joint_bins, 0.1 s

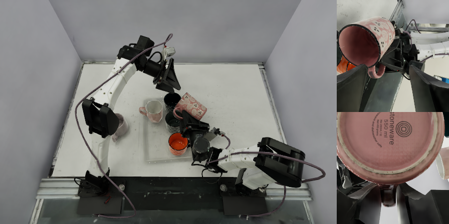R joints 64 80 20 59 58 111, 260 -53 212, 99 11 0, -4 33 -94, 16. L joints -24 125 133 -72 62 -14, 339 -13 296, -16 -89 -43, -36 -36 86, 60. Camera -175 8 962, 51 1 -86, 0 -100 -1

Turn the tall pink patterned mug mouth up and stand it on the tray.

129 130 128 132 129 128 0 128 128 129 128 128 126 185
